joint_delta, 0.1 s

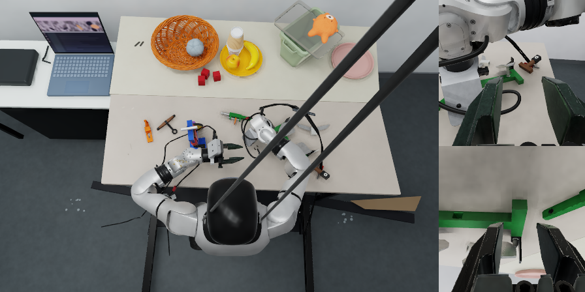R joints -76 -39 65 20 -39 14 90, 358 -164 44, 25 -43 -87, 86 51 -1, 30. L joints -44 59 -48 -23 -61 3 -29, 231 -36 154, 10 -99 -2, -99 -10 2, 34. Camera -37 39 1046, 31 0 -95, 1 -100 1

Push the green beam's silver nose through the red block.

R500500500500500500501501 L495506505493489507504505
